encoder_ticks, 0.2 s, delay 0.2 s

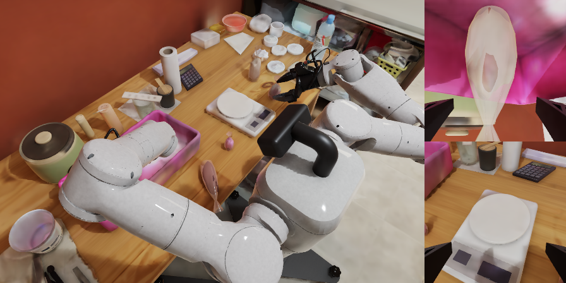R joints 11 55 -6 -128 55 31 48, 263 -412 185, 75 31 -58, 40 -92 2, 89. L joints 148 71 -128 -104 17 38 -69, 537 233 135, 62 53 -58, -65 76 1, 89. Camera -28 321 868, 39 -45 -81, -76 -65 0
2172,2679,1984,586,2673,2400,2596,89,3731,2850,592,865,2237,2482,1262,89

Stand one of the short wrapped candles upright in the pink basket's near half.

2172,2679,1984,586,2673,2400,2596,89,3717,2846,587,859,2234,2476,1257,89
